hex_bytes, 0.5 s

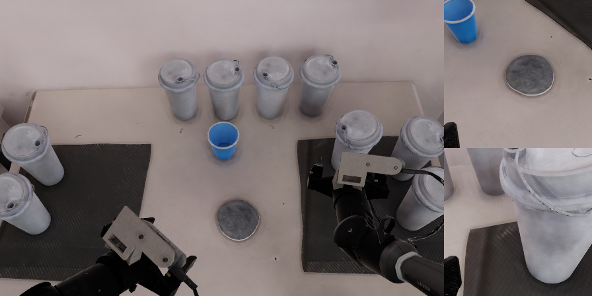R 220 738 394, 13 48 87, 99 0 -16, 93. L -107 647 211, 51 65 57, 74 0 -67, 93. Camera 848, -3 86 52, 100 3 0

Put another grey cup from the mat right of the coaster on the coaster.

7D287599D6568C4906000800800800800800800000
